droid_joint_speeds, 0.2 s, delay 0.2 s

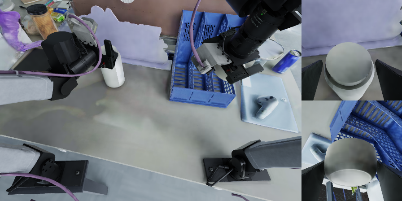R joints 23 79 92 -91 2 -91, 242 -252 252, 22 6 -97, 89 39 23, 83. L joints -22 80 36 37 0 0, 399 150 183, 92 -37 -12, -37 -93 0, 87. Camera -85 -5 555, 56 -3 -83, -3 -100 2

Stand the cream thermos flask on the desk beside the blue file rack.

[0.00, 0.00, 0.00, 0.00, 0.00, 0.00, 0.52, 0.00, 0.10, 0.00, 0.12, 0.00, 0.00, 0.00]
